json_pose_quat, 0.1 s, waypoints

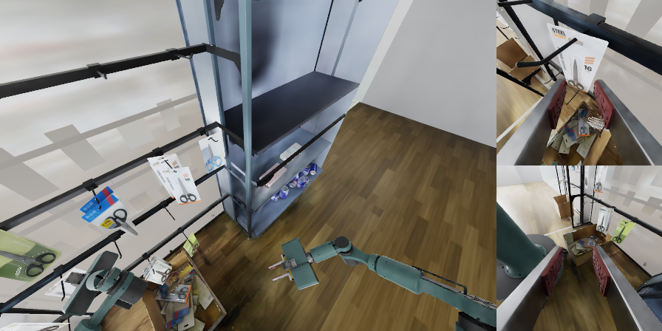R 444 -98 620, -23 85 -48, 96 26 0, 30. L 403 558 699, 8 75 -66, 99 -11 -1, 29. Base. Camera 303 0 1383, 68 0 -73, 0 -100 0
{"right": {"position": [0.444, -0.098, 0.620], "rotation": [0.408, -0.522, -0.682, -0.310], "gripper": 0.030}, "left": {"position": [0.403, 0.558, 0.699], "rotation": [0.280, -0.679, -0.606, -0.306], "gripper": 0.029}, "base": [0.000, 0.000, 0.000]}

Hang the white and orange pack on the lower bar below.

{"right": {"rotation": [0.409, -0.523, -0.680, -0.313]}, "left": {"position": [0.414, 0.572, 0.699], "rotation": [0.281, -0.678, -0.605, -0.308]}}
